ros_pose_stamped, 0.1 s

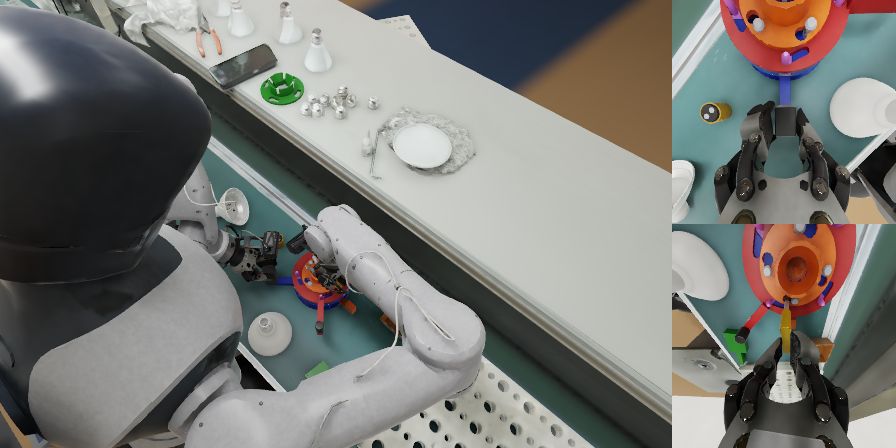R 346 -71 155, -1 0 -100, 100 -6 -1, 10. L 269 104 72, 40 -46 -79, -75 -66 0, 26. Camera 64 -334 1065, 38 35 -85, 68 -74 0
right_pose: {position: {x: 0.3464, y: -0.0711, z: 0.1554}, orientation: {x: -0.727, y: -0.687, z: 0.000, w: 0.003}}
right_gripper: {position: 0.0101}
left_pose: {position: {x: 0.2694, y: 0.1044, z: 0.0720}, orientation: {x: 0.862, y: -0.389, z: 0.295, w: 0.136}}
left_gripper: {position: 0.0261}

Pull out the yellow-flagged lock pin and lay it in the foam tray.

right_pose: {position: {x: 0.3424, y: -0.0884, z: 0.1588}, orientation: {x: -0.734, y: -0.679, z: 0.002, w: 0.001}}
right_gripper: {position: 0.0000}
left_gripper: {position: 0.0000}
